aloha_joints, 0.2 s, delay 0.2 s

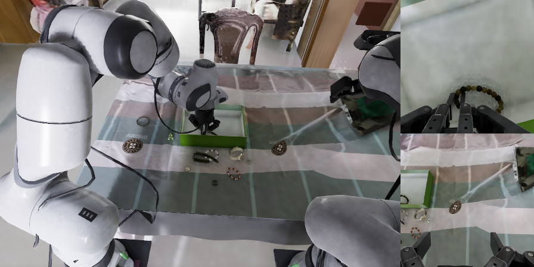R joints -4 -65 -8 -163 -1 126 -10, 344 -358 386, 48 2 -88, 2 -100 -2, 88. L joints -18 29 -9 -120 11 153 -20, 536 33 36, 8 -2 -100, -27 -96 0, 12. Camera -214 24 800, 70 2 -72, 6 -100 2
[-0.314, 0.501, -0.149, -2.103, 0.192, 2.667, -0.352, 0.14, -0.071, -1.130, -0.135, -2.836, -0.026, 2.191, -0.175, 1.00]

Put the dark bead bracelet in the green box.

[-0.321, 0.539, -0.141, -2.084, 0.199, 2.690, -0.358, 0.00, -0.071, -1.130, -0.135, -2.836, -0.026, 2.191, -0.175, 1.00]
